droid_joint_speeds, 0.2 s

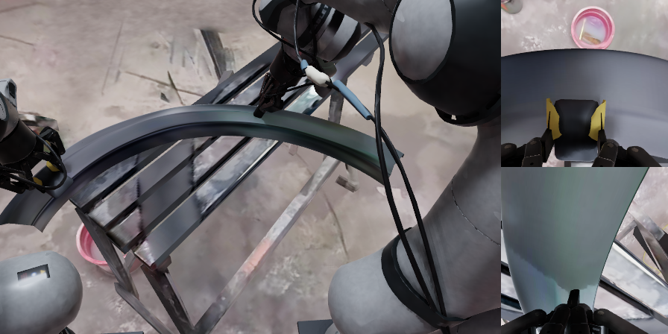R joints -1 6 9 -127 32 128 77, 518 -114 1006, -6 43 -90, -100 -1 6, 0. L joints 24 -35 -12 -167 -20 135 -26, 334 337 1000, 12 -10 -99, 80 -58 15, 51. Camera -132 -25 1602, 62 -7 -78, -7 -100 4

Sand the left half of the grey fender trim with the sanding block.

[0.00, 0.00, 0.00, 0.01, 0.00, -0.01, 0.00, 1.00, 0.14, -0.43, 0.08, -0.31, 0.00, 0.00, 0.11, 0.88]
